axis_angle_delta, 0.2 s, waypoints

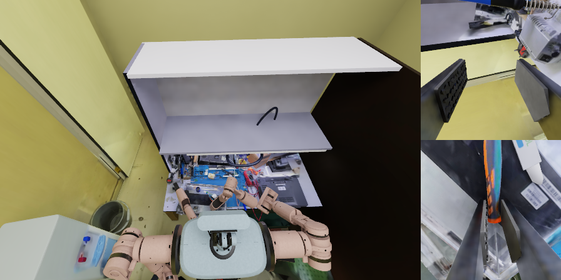R 294 1 42, 12 18 -98, 62 -78 -7, 13. L 389 283 156, 82 49 -28, -29 -5 -96, 50. Camera -66 37 1241, 63 -1 -78, -3 -100 -1

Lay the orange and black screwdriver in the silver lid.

right position: -0.1 0.0 -0.3; rotation: 0.56 0.81 -0.18 0.1; gripper: 3.0
left position: 0.0 0.0 0.0; gripper: 5.0
